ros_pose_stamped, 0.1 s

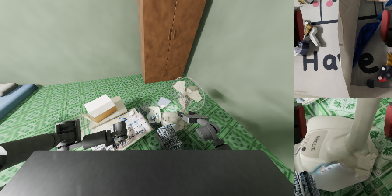R 693 -422 153, 73 -3 -68, -2 -100 2, 106. L 425 382 55, 24 51 -83, 44 -82 -37, 106. Base. Camera 134 -1 952, 71 1 -70, 0 -100 -1
right_pose: {position: {x: 0.6927, y: -0.4221, z: 0.1527}, orientation: {x: 0.917, y: -0.005, z: 0.399, w: 0.012}}
right_gripper: {position: 0.1060}
left_pose: {position: {x: 0.4246, y: 0.3821, z: 0.0547}, orientation: {x: -0.938, y: -0.189, z: -0.173, w: 0.235}}
left_gripper: {position: 0.1060}
base: {forward: 0.0000, left: 0.0000, turn_left: 0.000}

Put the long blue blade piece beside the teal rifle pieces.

right_pose: {position: {x: 0.6926, y: -0.4221, z: 0.1528}, orientation: {x: 0.917, y: -0.005, z: 0.399, w: 0.012}}
left_pose: {position: {x: 0.4244, y: 0.3795, z: 0.0540}, orientation: {x: -0.938, y: -0.188, z: -0.172, w: 0.236}}
left_gripper: {position: 0.1057}
